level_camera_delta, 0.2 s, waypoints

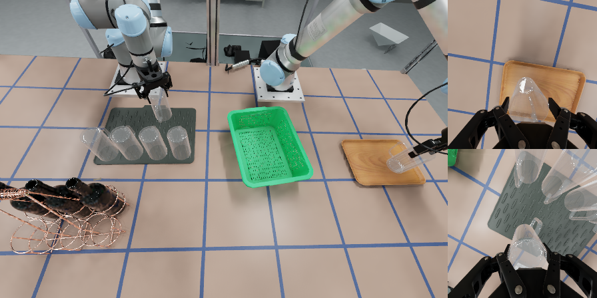R -242 591 578, 1 100 1, -85 2 -53, 74. L 788 592 343, 0 100 0, -98 0 -18, 87. Camera 710, 5 86 50, 100 -6 0

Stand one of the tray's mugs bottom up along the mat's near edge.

R500499499500500500514 L500504500501500501460
